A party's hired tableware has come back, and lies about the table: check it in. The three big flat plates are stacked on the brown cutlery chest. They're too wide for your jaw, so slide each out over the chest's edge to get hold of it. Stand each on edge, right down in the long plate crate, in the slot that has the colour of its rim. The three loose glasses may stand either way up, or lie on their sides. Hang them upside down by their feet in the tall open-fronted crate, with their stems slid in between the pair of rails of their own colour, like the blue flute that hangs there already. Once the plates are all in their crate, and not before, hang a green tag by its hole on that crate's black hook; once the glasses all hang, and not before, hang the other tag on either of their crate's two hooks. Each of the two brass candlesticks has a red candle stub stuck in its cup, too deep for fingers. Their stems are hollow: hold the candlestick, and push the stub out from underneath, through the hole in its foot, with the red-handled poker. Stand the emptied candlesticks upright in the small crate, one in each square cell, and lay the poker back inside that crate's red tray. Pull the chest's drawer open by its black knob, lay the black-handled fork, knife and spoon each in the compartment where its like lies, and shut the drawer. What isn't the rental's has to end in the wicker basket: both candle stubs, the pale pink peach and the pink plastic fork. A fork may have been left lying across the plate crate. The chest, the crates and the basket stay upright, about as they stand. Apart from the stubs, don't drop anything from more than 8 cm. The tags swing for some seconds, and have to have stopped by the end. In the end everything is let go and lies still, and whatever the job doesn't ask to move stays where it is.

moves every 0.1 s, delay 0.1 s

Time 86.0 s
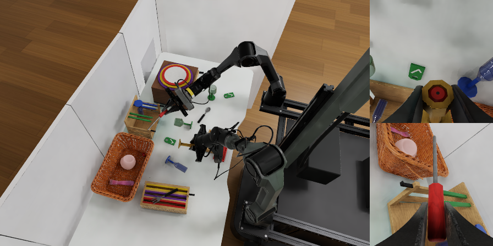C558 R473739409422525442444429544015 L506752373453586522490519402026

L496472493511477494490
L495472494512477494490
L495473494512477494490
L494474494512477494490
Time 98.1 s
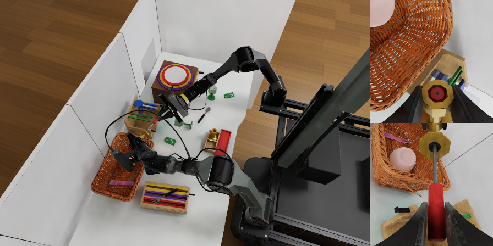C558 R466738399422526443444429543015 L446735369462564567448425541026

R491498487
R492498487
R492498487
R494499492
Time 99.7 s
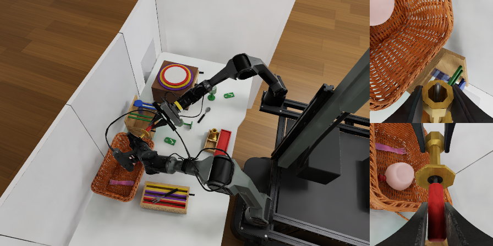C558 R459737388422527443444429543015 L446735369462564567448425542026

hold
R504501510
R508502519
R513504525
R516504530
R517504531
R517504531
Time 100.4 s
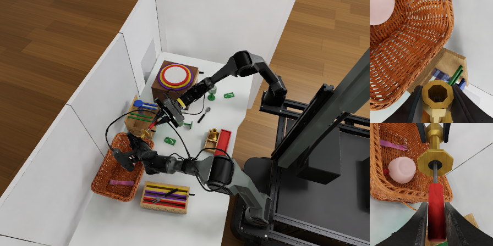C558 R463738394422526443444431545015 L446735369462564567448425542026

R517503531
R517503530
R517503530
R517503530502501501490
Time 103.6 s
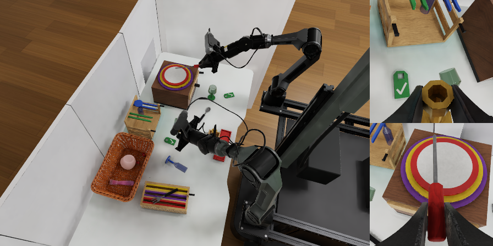C558 R516715462423564502503499600015 L491739388453563562552462577026

R503494503 L528503506503524514490
R502494502 L529504505503526513490
R501494502 L529503503504526512490
R501494502 L529503503504526511490
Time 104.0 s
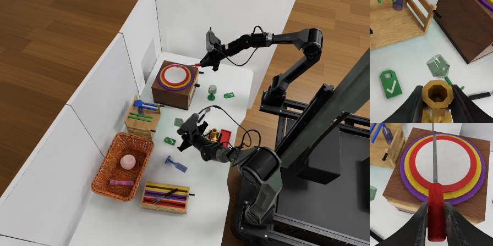C558 R517714463424565502503501600015 L499740388462557573573470561026

R501495502 L531505502504527509490
R501497502 L532508501503528509490
R500499502 L533510499503528508490
L535511498503528508490
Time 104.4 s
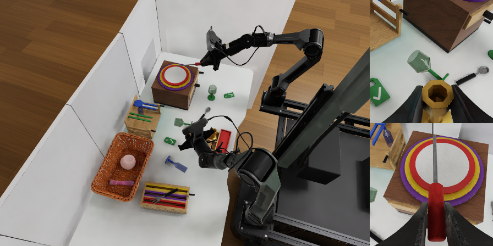C558 R517713463423564502503501600015 L505741388477551583590478539026

L535510497503528507490
L536510497503528507490
L536510496503528506490
L536510496504528506490
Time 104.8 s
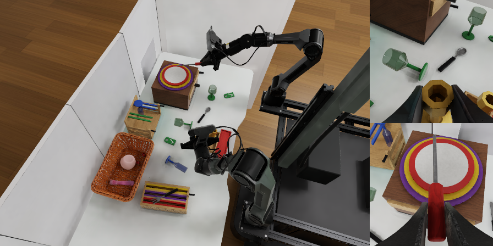C558 R517713463423564502503500600015 L514743387496548588598487512026

L535509496504527505490
L532507497504525505490
L527505498504521503490
L523506499503517502490
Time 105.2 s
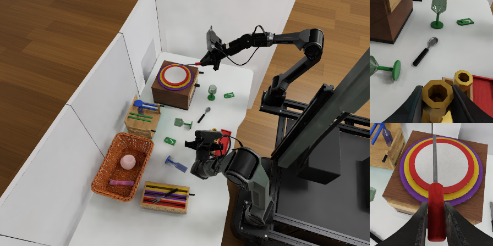C558 R517713463423564502503500600015 L522746385515547587599495486026

L519506499503513500490
L517506499503511500490
L516506499503511499490
L516505499502510499490
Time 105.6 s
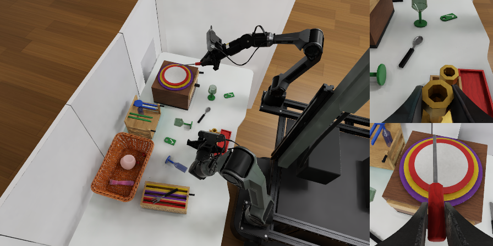C558 R517713463423564502503500600015 L526748385524546585596499474026

L516505498502510499490
L515505498502509498490
L513503499502507498490
L510501499502505497490
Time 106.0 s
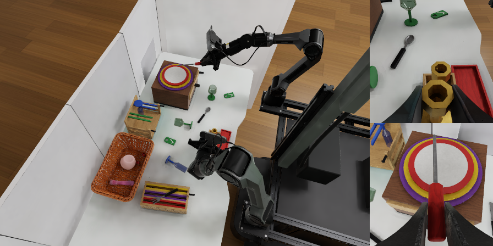C558 R517713463423564502503500600015 L528750385529547584594501467026

L509500500502504497490
L508500500502503497490
L509500500502503496490
L507500499502503497490
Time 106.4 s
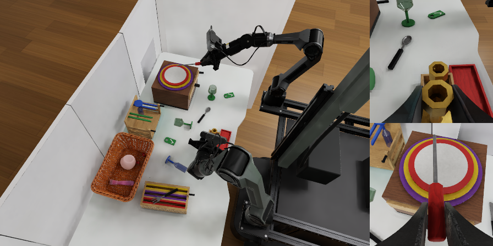C558 R517713463423564502503500600015 L529750385531546583594500465026

L505500499
L503500499
hold
hold
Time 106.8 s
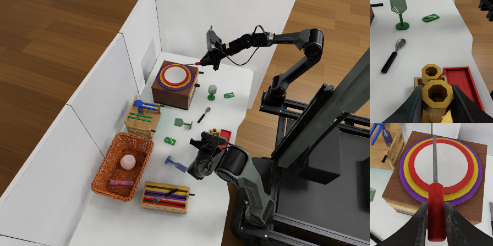C558 R517713463423564502503500600015 L531750385534544583593499463026

hold
L499503500
L499505501
L499507501
L499507501499499500490
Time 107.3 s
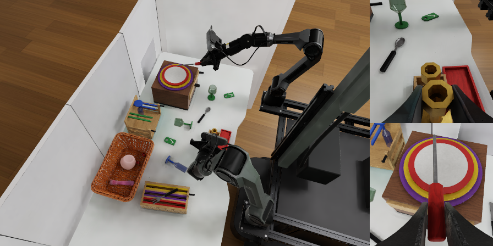C558 R517713463423564502503500600015 L531751384534544583593498462026

L498507501
L497507501
L497505501
L497503501
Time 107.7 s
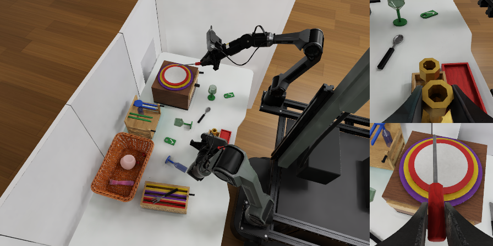C558 R517713463423564502503500600015 L531753384535544583592498462026

L497502501
L497502501
L497502501
L497501501
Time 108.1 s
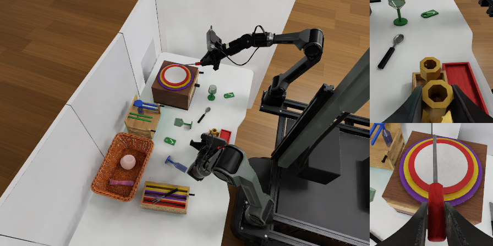C558 R517713463423564502503500600015 L531753385534544583593498462026

L498501500
hold
hold
L500502500
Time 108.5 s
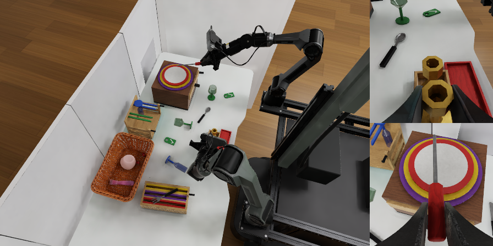C558 R517713463423564502503500600015 L530754385533545583593498463026

L500504500
L500505500
L500506500
L500504500
hold
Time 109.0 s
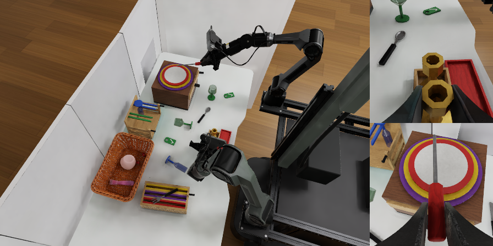C558 R517713463423564502503500600015 L530755385533545583593498464026

hold
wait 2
L500503500
L500505500
L500507500
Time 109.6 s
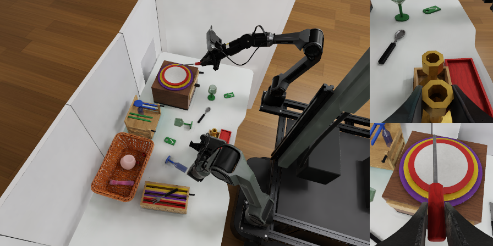C558 R517713463423564502503500600015 L530756385533545583593498463026

L499508500
L499508500
L499504501
hold
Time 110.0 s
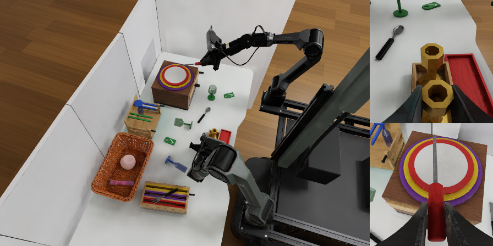C558 R517713463423564502503500600015 L530759384534545583593498463026

hold
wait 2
R503505486501497500490 L500500500501500500521
R506511472503495501490 L500500500501500500521
R509516461504493501490 L501500500501500500517
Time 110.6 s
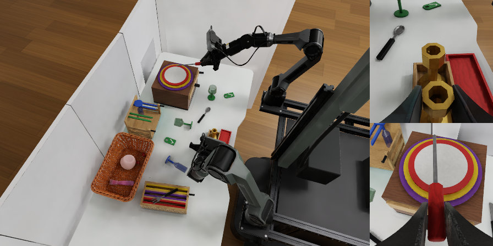C558 R517713462423563502502499600015 L530759385533544583593499463036

R509514467503495500490 L501502499
R510513468502494501490 L501502499
R511514466502493503490 L501502499
R512517462503492503490 L501502499
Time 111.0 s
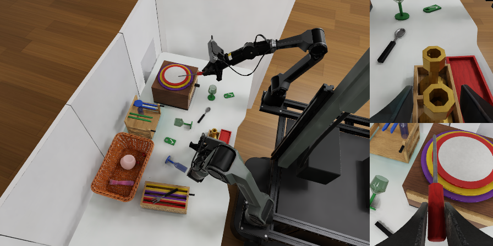C558 R520718451423563499495495600015 L530758385533543584593499463045

R510513470502493503490 L501502499
R510513471501492503490 L501502499
R511514468501490504490
R513518462501488504490
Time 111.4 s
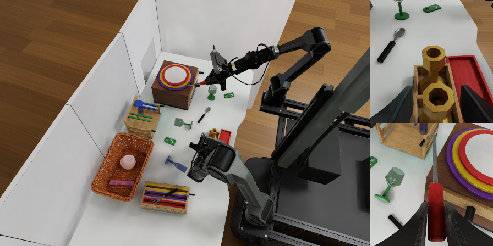C558 R523723440421561494485491599015 L530759385533543584593499463045

R511514472500491503490
R511514473500490503490 L498492493
R512516470499488503490 L495484487499500501500
R514520466498485503490 L494477483
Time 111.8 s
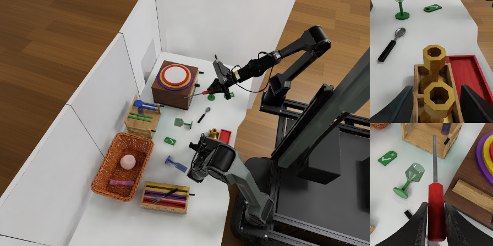C558 R526728430420559486475489596015 L529758384533544584593499464045

R517523464498481502490 L493469480501499505500
R519526461497478501490 L493464479501498508500
R517522468498482500490 L495470484502498507500
R516519472497483499490 L494468486502497510500
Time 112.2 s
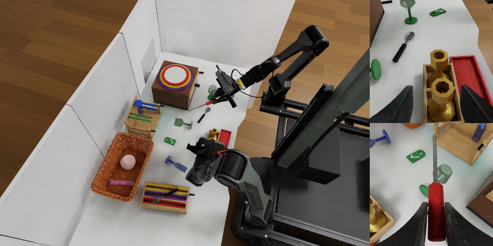C558 R531734420422555470457488589015 L526749378528545585594505466045

R516518475497483499490 L493465485503495512500
R516517478497484498490 L494468487503495512500
R518517478498483498490 L492467486503494514500
R518516478497482497490 L491465486503494516500
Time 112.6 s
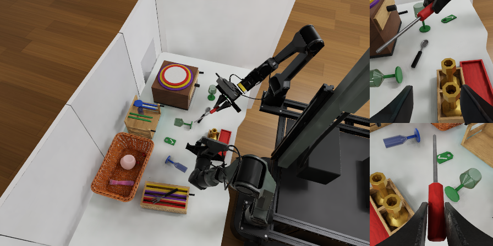C558 R534738412429554455441490580015 L523738374518544588594518472045

R517515481497484497490 L492468487503495515500
R518514481497483497490 L492466487503494515500
R519514481497482496490 L492464485503494516500
R517513484497484496490 L493468487503494514500
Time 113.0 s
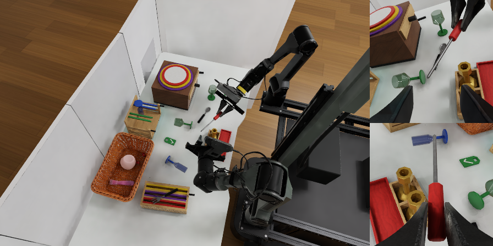C558 R538741406439553441427493568015 L520727370504542591592534480045

R518513484497483496490 L492467487503494515500
R516513483497482497490 L492465486503493515500
R513510486497484498490 L493468487503494514500
R514517486498484498490 L493466487503493515500
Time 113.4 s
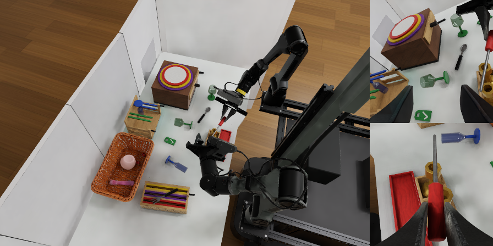C558 R544745401454553429415497553015 L516716366491538592586550488045

R514525487498483498490 L492463486503493516500
R512525489499486498490 L493466488503493514500
R510530491500488499490 L493466488503493514500
R508536492502490500490 L492464489504493515500
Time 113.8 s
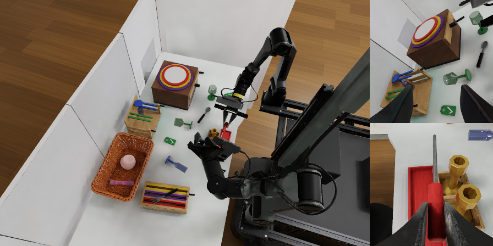C558 R547752397467552421408500538015 L514707362479533592578562495045

R508541493503491500490 L491460488504493516500
R505528495502495500490 L490455487504492517500
R502513497 L490452486505492518500
R501503498 L493457488504493516500
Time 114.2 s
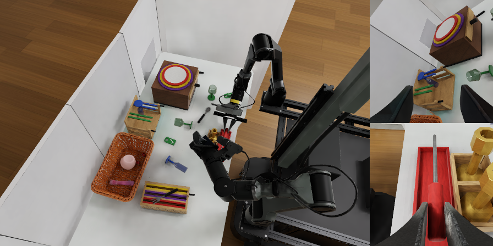C558 R549763396475555420405500530015 L511696358467526591568574503045

R501500498 L494456487504493516500
R501501498 L495457488504493516500
R502501499 L495458488504493516500
R502501499 L498469493503496512500
